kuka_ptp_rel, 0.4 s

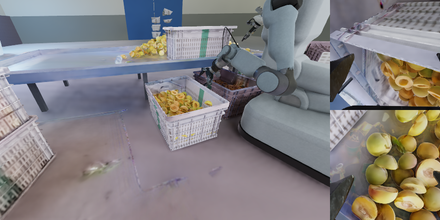R joints -59 -49 8 127 124 -18 -1, 424 -346 532, 54 10 -84, 26 -96 5, 101. L joints 86 -68 -19 -132 96 3 69, 375 235 288, 63 11 -77, -73 40 -55, 101. Camera -316 1064 662, 70 -50 -51, -59 -81 -2

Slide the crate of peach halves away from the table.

L: PTP_REL {A1 1.14, A2 -0.34, A3 -2.62, A4 -0.24, A5 -1.21, A6 -1.56, A7 -1.10}
L: GRIP(101.4)
